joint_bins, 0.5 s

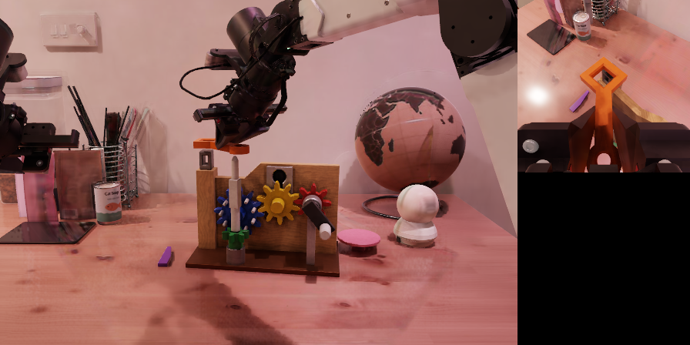R joints 40 114 105 -36 2 0, 422 51 216, 53 44 -73, 64 -77 -1, 18. L joints -14 33 35 -36 -12 -8, 241 282 215, 82 1 -58, -1 100 0, 29. Camera -338 -16 350, 97 1 -23, 2 -100 0

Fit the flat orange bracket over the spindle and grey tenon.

128 139 138 130 128 127 0 128 128 128 128 128 128 86
